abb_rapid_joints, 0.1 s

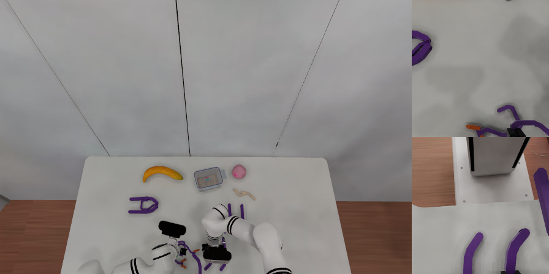R joints 75 110 -158 -44 -83 -67 50, 270 -64 29, -22 2 -98, 5 100 1, 12. L joints -36 -113 134 100 156 89 -237, 287 77 67, 26 -6 -96, -25 -97 0, 5. Camera 67 -22 1351, 50 -1 -87, -1 -100 1
T_ROB_R: MoveAbsJ [74.9,109.8,-157.7,-43.8,-83.3,-67.2,50.1], vmax, fine, tool0;
T_ROB_R: g_MoveTo 11.6;
T_ROB_L: MoveAbsJ [-36.3,-113.1,134.5,99.6,155.9,88.9,-237.0], vmax, fine, tool0;
T_ROB_L: g_MoveTo 5.4;

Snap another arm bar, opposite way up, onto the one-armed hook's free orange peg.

T_ROB_R: MoveAbsJ [73.1,101.1,-155.2,-47.3,-80.6,-68.4,57.9], vmax, fine, tool0;
T_ROB_R: g_MoveTo 0.0;
T_ROB_L: MoveAbsJ [-39.5,-115.0,135.7,96.7,155.6,87.9,-239.6], vmax, fine, tool0;
T_ROB_L: g_MoveTo 0.0;
